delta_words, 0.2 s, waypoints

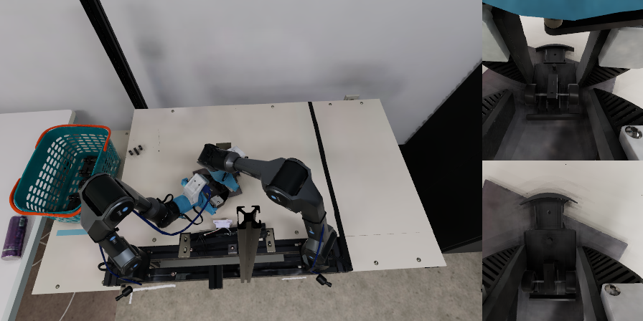R -62 896 436, 12 98 19, 68 6 -73, 49. L -90 895 412, 63 48 62, 70 -1 -71, 68. Camera 1061, -1 86 50, 100 1 0

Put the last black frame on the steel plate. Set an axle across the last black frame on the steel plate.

R left 2 up 12 ccw 10 close 11 L left 36 up 37 near 20 tipaway 0 open 1
